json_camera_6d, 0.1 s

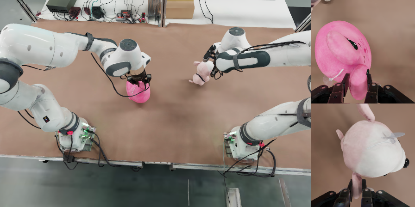R 380 -191 1071, 2 41 91, 56 -76 33, 15. L -82 -114 992, 10 38 92, 99 -11 -6, 32. Camera 1064, 1 -41 -91
{"right": {"position": [0.380, -0.191, 1.071], "rotation": [-0.829, -0.501, 0.248, 0.559, -0.759, 0.333], "gripper": 0.015}, "left": {"position": [-0.082, -0.114, 0.992], "rotation": [-0.073, -0.919, 0.387, 0.992, -0.106, -0.064], "gripper": 0.032}}

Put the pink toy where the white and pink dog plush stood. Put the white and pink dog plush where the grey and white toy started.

{"right": {"position": [0.397, -0.196, 1.064], "rotation": [-0.778, -0.573, 0.257, 0.628, -0.707, 0.325], "gripper": 0.000}, "left": {"position": [-0.065, -0.114, 0.986], "rotation": [0.006, -0.911, 0.413, 0.994, -0.039, -0.101], "gripper": 0.000}}
